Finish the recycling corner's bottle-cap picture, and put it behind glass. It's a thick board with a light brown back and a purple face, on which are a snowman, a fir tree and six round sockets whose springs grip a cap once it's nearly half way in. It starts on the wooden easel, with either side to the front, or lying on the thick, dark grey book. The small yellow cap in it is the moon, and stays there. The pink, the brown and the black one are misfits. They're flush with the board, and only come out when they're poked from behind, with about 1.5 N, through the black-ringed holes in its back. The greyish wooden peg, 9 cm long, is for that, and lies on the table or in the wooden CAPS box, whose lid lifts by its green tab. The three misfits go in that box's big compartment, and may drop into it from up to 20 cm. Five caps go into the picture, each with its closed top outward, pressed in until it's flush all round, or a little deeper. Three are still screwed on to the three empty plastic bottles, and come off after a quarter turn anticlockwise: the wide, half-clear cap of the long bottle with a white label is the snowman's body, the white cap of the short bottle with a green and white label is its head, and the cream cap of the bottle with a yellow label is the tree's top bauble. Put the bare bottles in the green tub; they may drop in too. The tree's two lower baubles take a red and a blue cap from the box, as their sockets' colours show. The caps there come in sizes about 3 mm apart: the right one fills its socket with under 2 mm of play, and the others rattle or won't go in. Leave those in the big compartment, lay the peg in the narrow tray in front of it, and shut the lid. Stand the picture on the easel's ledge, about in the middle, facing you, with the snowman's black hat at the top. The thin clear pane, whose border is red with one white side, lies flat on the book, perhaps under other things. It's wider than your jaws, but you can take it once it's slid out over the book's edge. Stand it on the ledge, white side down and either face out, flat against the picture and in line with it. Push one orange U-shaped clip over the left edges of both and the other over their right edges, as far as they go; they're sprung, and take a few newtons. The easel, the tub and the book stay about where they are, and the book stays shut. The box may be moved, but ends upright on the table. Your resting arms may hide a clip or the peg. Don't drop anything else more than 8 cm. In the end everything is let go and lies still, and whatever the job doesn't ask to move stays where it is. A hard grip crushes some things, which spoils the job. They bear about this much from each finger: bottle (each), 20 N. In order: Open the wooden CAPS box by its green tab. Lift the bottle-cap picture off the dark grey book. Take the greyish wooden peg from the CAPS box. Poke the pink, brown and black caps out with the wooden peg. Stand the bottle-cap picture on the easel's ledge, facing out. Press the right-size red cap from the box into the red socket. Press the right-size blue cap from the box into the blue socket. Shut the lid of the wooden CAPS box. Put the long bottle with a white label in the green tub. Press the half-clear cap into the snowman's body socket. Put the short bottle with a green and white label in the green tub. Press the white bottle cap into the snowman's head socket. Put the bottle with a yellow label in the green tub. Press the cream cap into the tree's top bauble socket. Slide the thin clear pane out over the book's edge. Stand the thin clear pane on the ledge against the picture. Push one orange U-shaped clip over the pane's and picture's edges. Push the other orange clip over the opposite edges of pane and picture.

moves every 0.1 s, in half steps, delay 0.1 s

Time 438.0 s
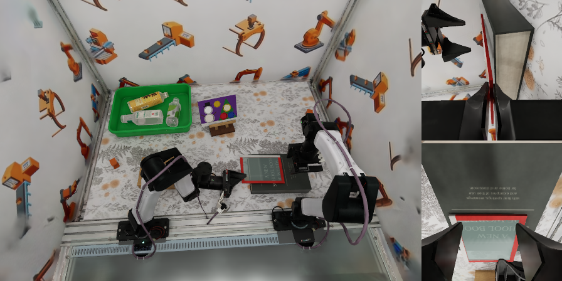C559 R583717353505600501502500400070 L534725343599516495484599503005

L496512500
L496510500
L496510498
L496510500
L496510500
L496510498
L496510500
L496510500
L498508500
L498508498
L498508498
L498508500
L498508500
L498508498
L498508498
L498508498
L498506500
L498508498
R507486514506490502500 L496498496496500508496
R517472529510480502500 L492488494491500512496
R542470592536458494500 L492462500492500508496
R563470653563438487500 L492440504496498500496
R574484668565430477500 L487436517480494493496
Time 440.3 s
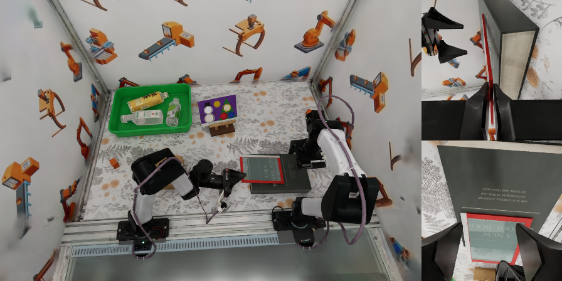C559 R587714358504599510510509401070 L533722342598521495479598501005

R575490664559428471500 L481434527464490488496
R569490649554432466495 L472434547445484483496
R566486641550436464495 L465434562433478481497
R568482639550436458490 L456432580419474478497
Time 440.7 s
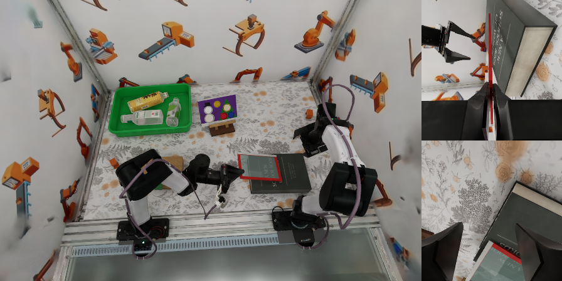C559 R596715377508593535539530413067 L530716345598519494481597486004

R568478641552436452490 L450430592409472478497
R573476650555434444492 L447426600401472473497
R577474654555434436500 L450418596401476467497
R579476654553436428500 L454402592408482460497
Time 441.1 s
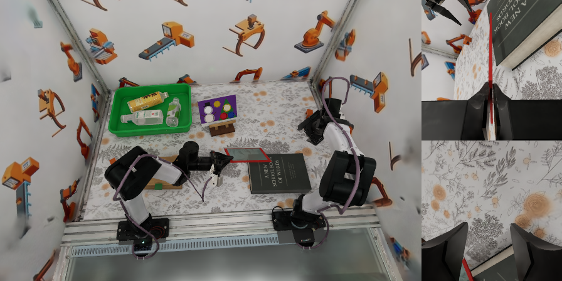C559 R605715394511582556567535435055 L520714361598516507491580440004

R579474650554438424500 L456382596416486454497
R575476646552442422500 L449384606418486454497
R576478640550446422500 L447384608422488454497
R563504615537456436500 L451384608426494453497
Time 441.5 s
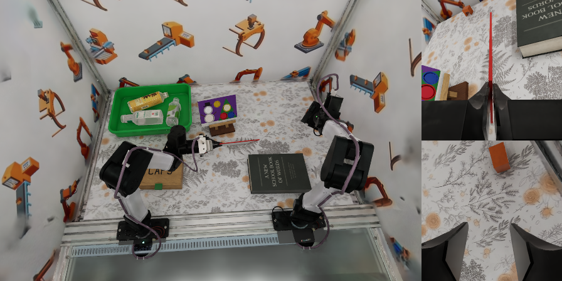C559 R614716411515566574590521463055 L509709377598510518513538408004

R552524594524466449500 L451382606430500453497
R537518574520476463500 L449382610436504453497
R525506561517484473500 L443386609442506457497
R521486555519488479500 L447396604460508464497
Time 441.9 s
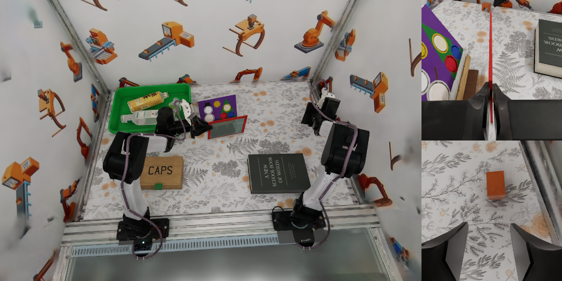C559 R618725420515560579597505478055 L498703397596503526526488404004

R520482551519492485500 L449406598475508469497
R516482547517494487500 L464428576493508478497
R514482541515494489500 L473448557505508482497
R514480537512496491500 L489454532517510489497
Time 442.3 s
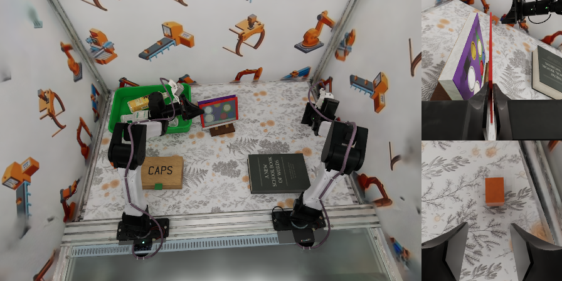C559 R619726422515558580598502480055 L490700413596498529526461412004

R512478537512496491500 L495450520526508491497
R512480537512496491500 L495442516534506492497
R512482535512496491500 L495438518536504492497
R511484529510496492500 L493436518538504494497
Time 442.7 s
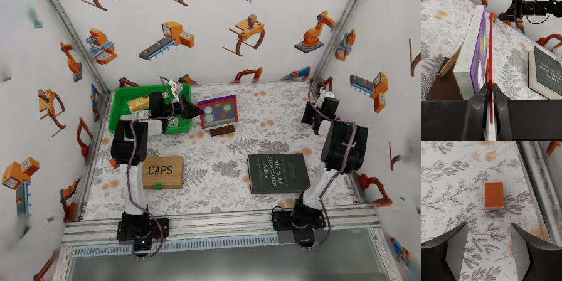C559 R620725424516556581598501481055 L489703415596499527523453415004

R505486518508498494500 L493432516540504494497
R503488512506498496500 L493430516542504494497
R502494506 L493430516542502494497
L493430514542502494497
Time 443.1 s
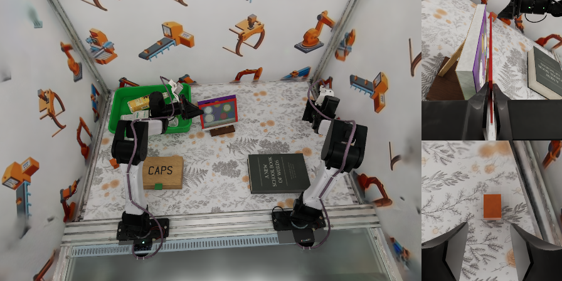C559 R621724426516552584598499482055 L489704415596498527523452415004

L495432514542502494497
R498504498 L495436514540502494497
R498504498 L498446510536502496497
L500460504530502495497
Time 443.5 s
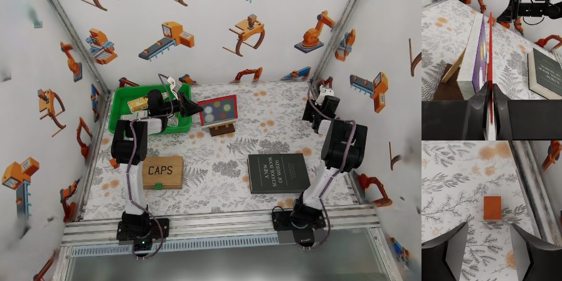C559 R621723427516552584598499482055 L489699416597496526522457412004

L500472502524500497497
L500478502522500497497
L500482502518498499497
L500486502514498499497
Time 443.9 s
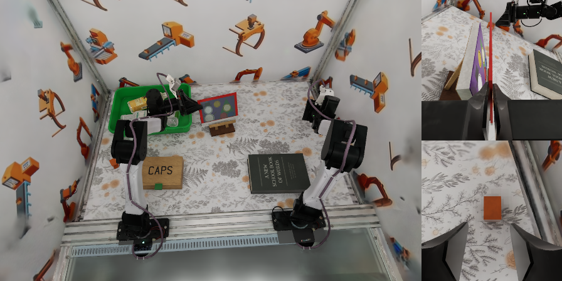C559 R621723427516552584598499482055 L489696417597493524520463409004

L500490502510498498497
L500494500506498498497
hold
hold
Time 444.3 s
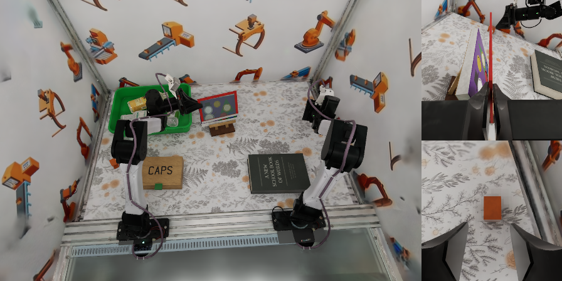C559 R621723427516552584598499482055 L489695417597491524520468407004

L500504500
L500506500
L500506500
L500506500
L500506500
L500506500
L500506500
L500504502
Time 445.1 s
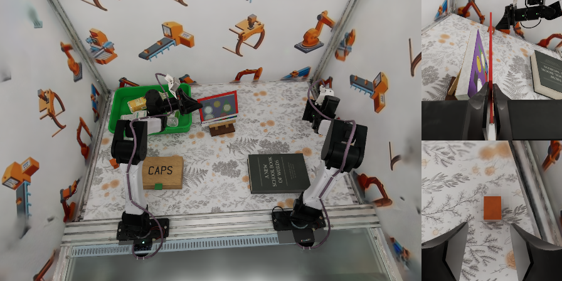C559 R621723427516552584598499482055 L489695416597491524520468407004

hold
hold
hold
hold
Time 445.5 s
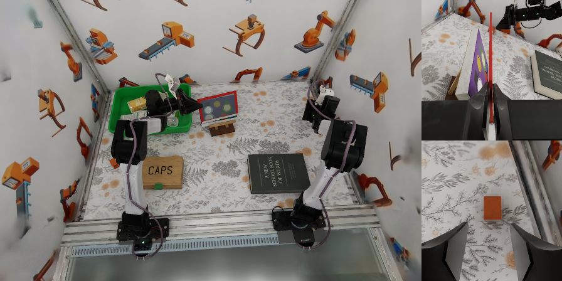C559 R621723427516552584598499482055 L489695417597491524520468407004

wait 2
L500506502498502502497
L500512502498502504497
L500514504498502506497
L500514506500502508497
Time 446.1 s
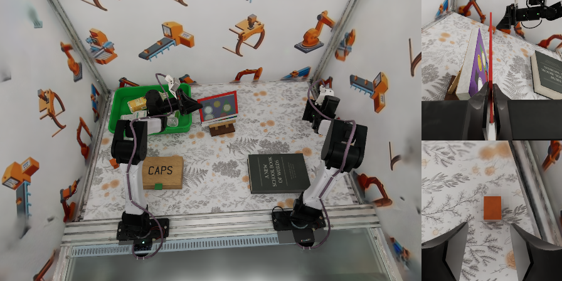C559 R621723427516552584598499482055 L489695417597491525520466408004

L498516508504502508497
L498516508508502506497
L502512506510504504497
L504510502510504504497
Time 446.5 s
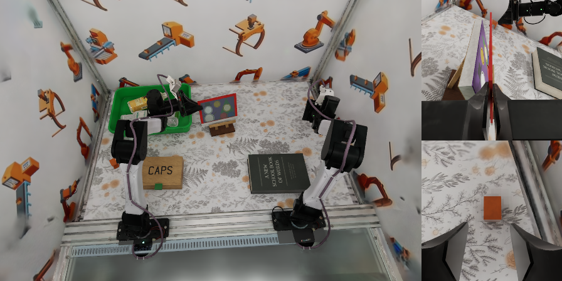C559 R621723427516552584598499482055 L489699417597494525522464409004

L504506498510504502497
L504506496512502503497
L504510492510502502497
L506514490510502502497
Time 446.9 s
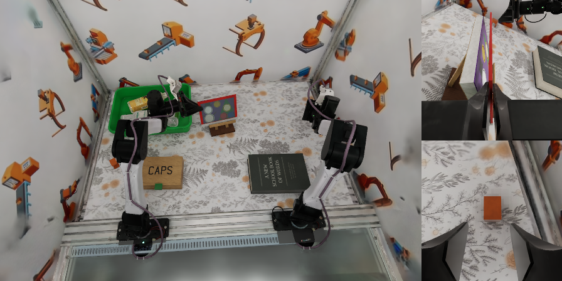C559 R621723427516552584598499482055 L489700417597495525521464409004

L504510492510502502497
L504504494512502503497
L502504496512502503497
L502504496512502503497
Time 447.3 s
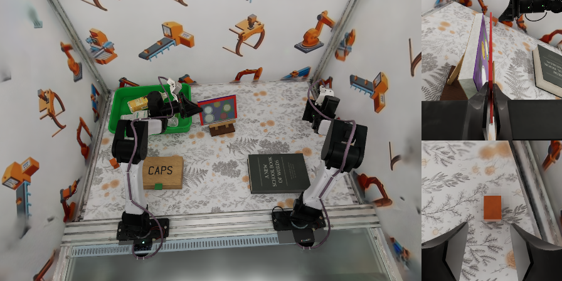C559 R621723427516552584598499482055 L489701416597495525522464409004

L502504496512502503497
L504504496512502503497
L502504496510502502497
L502504498508502502497
L502504498506500502497
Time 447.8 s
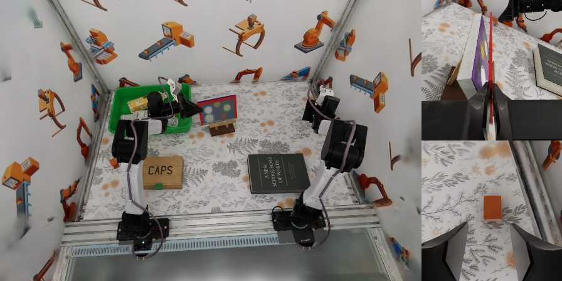C559 R621724427516552584598499482055 L489701416597495524521466409004

L502504500
L500506500
L500506502
L500506502
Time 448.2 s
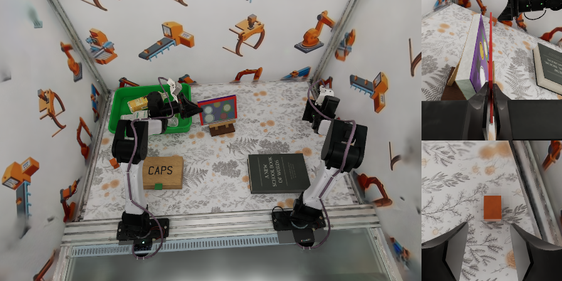C559 R621724427516552584598499482055 L489701416597494524521467408004

L500504502502500500514
L498502502500500500507
hold
L498502502492498500500
L498502500488500497500
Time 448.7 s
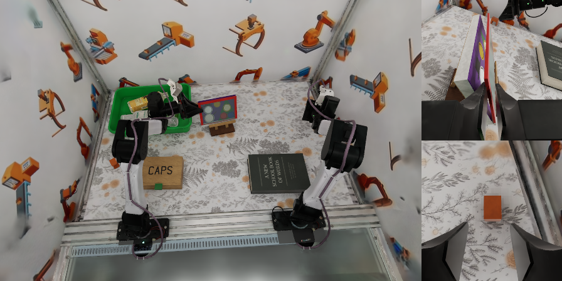C559 R621724427516552584598499482055 L489701416597494523521473406010

L498502500486500497500
L498500500486500497500
L500500500488500497500
L490502496490500498500
